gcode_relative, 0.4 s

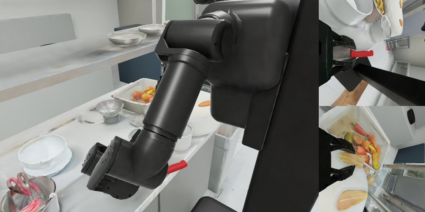R 482 -286 120, 47 -44 -77, -75 -66 -7, 47. L 169 148 14, -39 -68 -62, -87 50 0, 35. Camera -227 663 685, 54 -69 -48, -79 -61 -1

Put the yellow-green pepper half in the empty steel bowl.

T1 G91 G1 X-6.9 Y-3.5 Z10.6 A0.0 B0.0 C0.0 S40.4
T2 G91 G1 X-0.1 Y0.0 Z18.2 A0.0 B0.0 C0.0 S0.0
